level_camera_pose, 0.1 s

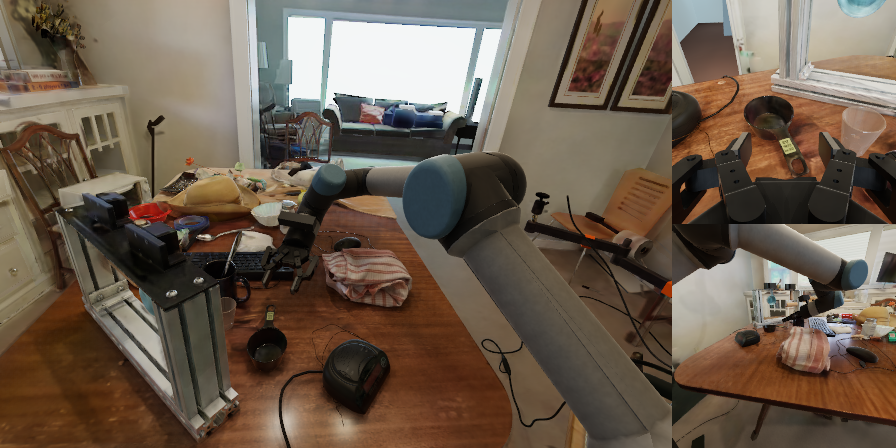R -94 471 618, -23 42 -88, -97 1 26, 60. Camera 563, 3 44 90, 100 -8 0
R477618404477542412403501526060

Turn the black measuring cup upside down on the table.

R476619405477541412403499525060
